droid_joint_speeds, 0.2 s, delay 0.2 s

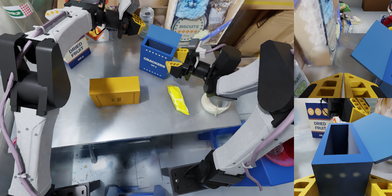R joints -19 112 38 57 -72 -16, 396 -194 110, 58 81 -8, 81 -58 0, 46. L joints -18 148 130 -23 67 39, 523 -102 149, 0 -96 -27, -100 0 0, 0. Camera 59 -8 551, 40 -15 -91, -16 -98 9

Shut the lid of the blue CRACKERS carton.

[0.00, 0.00, 0.00, 0.00, 0.00, 0.00, 0.61, -0.09, -0.10, -0.26, 0.36, -0.08, -0.18, 1.00]
